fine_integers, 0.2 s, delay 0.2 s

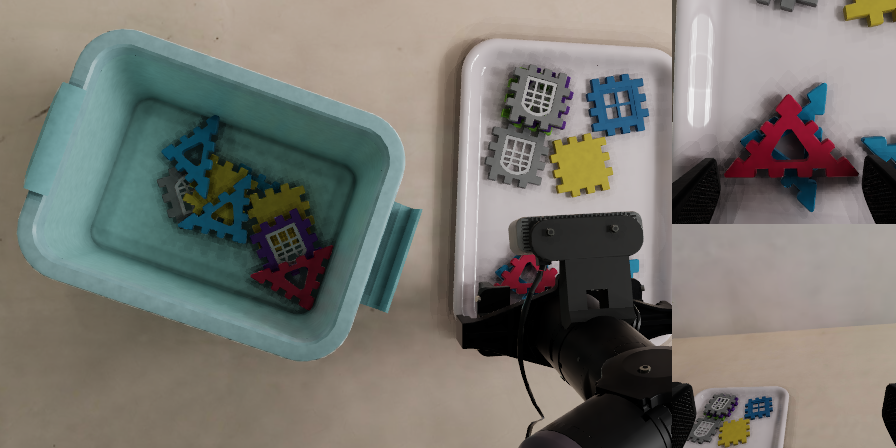R 188 -281 225, 99 11 -12, 9 -99 -12, 100. L 250 -110 25, 28 5 -96, 9 -100 -3, 77. Camera 264 103 729, 5 -6 -100, 3 -100 7
18774,-28147,22508,-22433,114,-19807,9980,24982,-10983,2511,-30673,-1366,-4464,7662

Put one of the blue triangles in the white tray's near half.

18774,-28153,22529,-22430,107,-19822,9980,25095,-9404,6663,-30745,-824,-4451,7631
